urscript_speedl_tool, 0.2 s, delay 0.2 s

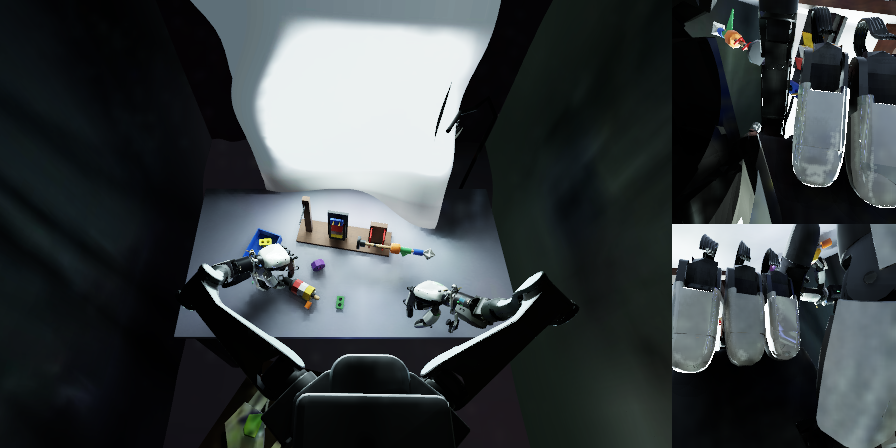R 247 1174 348, -75 41 -52, 47 -21 -86, 19, tips 43 99 72, 45 53 77, 22 79 11, 36 77 -2, 48 76 -19. L -173 1223 501, 47 77 -43, 70 -3 71, 24, tips 16 -98 82, 21 -47 81, 16 -73 18, 32 -72 8, 49 -71 -4. Camera 1248, 0 86 51, 100 0 0

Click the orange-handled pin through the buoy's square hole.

speedl(in_tool([0.000, 0.000, 0.000, 0.00, 0.00, 0.00]), a=5) # right
rq_move(183) # right
set_thumb([0.000, 0.000, 0.000]) # right
set_index([0.000, 0.000, 0.000]) # right
set_middle([0.000, 0.000, 0.000]) # right
set_ring([0.000, 0.000, 0.000]) # right
set_little([0.000, 0.000, 0.000]) # right
speedl(in_tool([0.005, -0.012, 0.003, -0.01, -0.01, 0.00]), a=5) # left
rq_move(126) # left
set_thumb([-0.004, -0.006, 0.002]) # left
set_index([0.000, 0.000, 0.000]) # left
set_middle([0.000, 0.000, 0.000]) # left
set_ring([0.000, 0.000, 0.000]) # left
set_little([0.000, 0.000, 0.000]) # left
